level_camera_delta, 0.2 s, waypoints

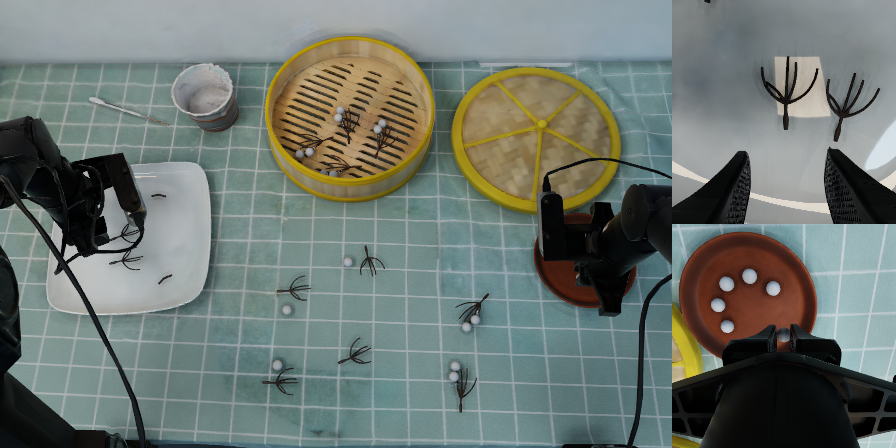R 312 799 251, 0 100 1, -8 1 -100, 13. L -363 790 328, 0 100 0, 41 0 -91, 38. Camera 855, -3 92 38, 100 3 0

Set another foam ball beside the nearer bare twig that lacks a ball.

R468500486500490500495 L500500500500500500501
